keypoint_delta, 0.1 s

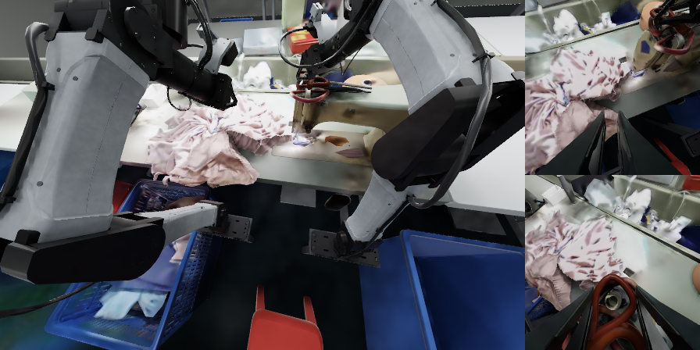R 116 263 494, -42 72 55, 85 11 51, 55. L -105 242 358, 33 76 56, 87 0 -50, 19. Camera 558, -7 88 47, 100 8 0

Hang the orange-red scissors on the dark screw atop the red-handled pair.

R499508496536508517467500475 L500500500496500502504500498
